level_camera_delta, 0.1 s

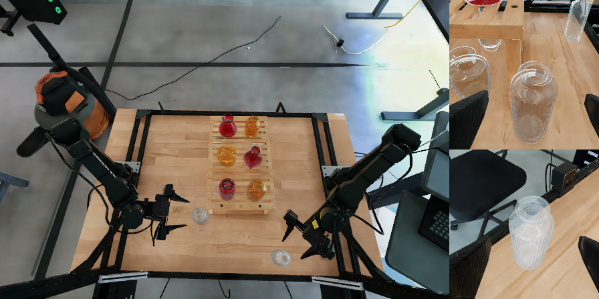R 238 787 -11, -59 53 -61, -72 0 69, 74. L -145 786 101, 92 40 -3, -3 -1 -100, 78. Camera 927, 0 91 42, 100 0 0

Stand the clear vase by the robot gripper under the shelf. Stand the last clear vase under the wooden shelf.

R493512493497500503499 L509511500500500495501
